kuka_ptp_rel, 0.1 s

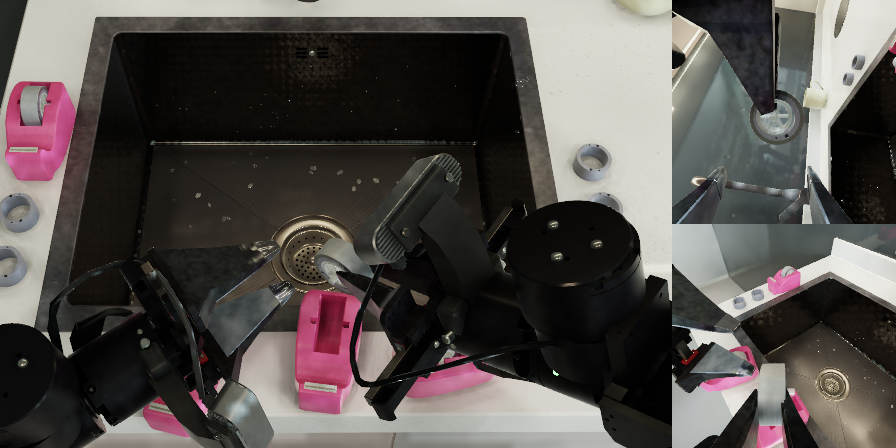R joints 46 60 49 -14 -3 -3, 239 -34 180, 54 71 -45, 79 -62 -2, 18. L joints -39 67 18 52 17 83, 245 36 169, 55 -83 6, -7 -11 -99, 56. Camera -22 -2 686, 51 -2 -86, -3 -100 1

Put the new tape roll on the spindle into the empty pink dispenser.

R: PTP_REL {A1 3.32, A2 3.78, A3 3.65, A4 -4.58, A5 7.09, A6 6.77}
R: GRIP(3.6)
L: PTP_REL {A1 5.28, A2 -1.52, A3 -0.40, A4 -0.94, A5 1.64, A6 -0.13}
L: GRIP(56.4)
